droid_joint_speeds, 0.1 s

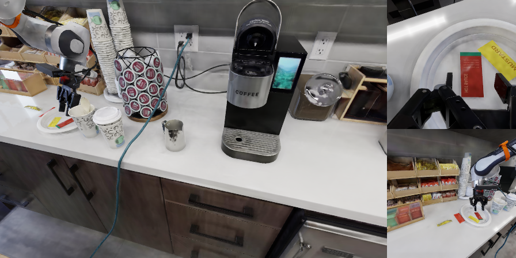R joints -9 47 23 -87 -2 105 30, 565 148 52, -49 16 -86, 32 95 -1, 58. Camera 78 -567 478, 76 24 -61, 29 -96 0

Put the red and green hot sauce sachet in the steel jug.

[-0.02, -0.03, 0.01, -0.05, 0.02, 0.02, -0.01, 0.35]
